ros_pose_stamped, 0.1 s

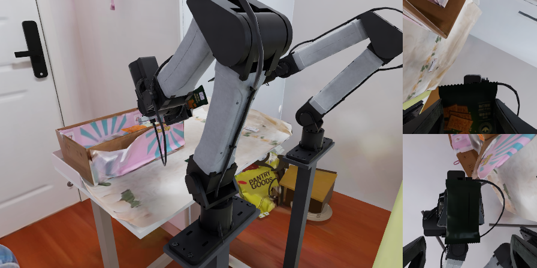R 225 -47 183, 35 91 -23, -45 -5 -89, 80. L 269 40 164, 31 -91 -26, 47 -9 88, 47. Camera -276 573 401, 62 -68 -40, -74 -67 -1
right_pose: {position: {x: 0.2247, y: -0.0471, z: 0.1825}, orientation: {x: -0.724, y: 0.299, z: 0.015, w: 0.622}}
right_gripper: {position: 0.0800}
left_pose: {position: {x: 0.2690, y: 0.0404, z: 0.1636}, orientation: {x: 0.738, y: 0.294, z: -0.031, w: 0.607}}
left_gripper: {position: 0.0470}

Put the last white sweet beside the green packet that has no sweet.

right_pose: {position: {x: 0.2241, y: -0.0597, z: 0.1930}, orientation: {x: -0.768, y: 0.241, z: -0.026, w: 0.593}}
right_gripper: {position: 0.0742}
left_pose: {position: {x: 0.2636, y: 0.0558, z: 0.1751}, orientation: {x: 0.779, y: 0.226, z: 0.022, w: 0.584}}
left_gripper: {position: 0.0425}
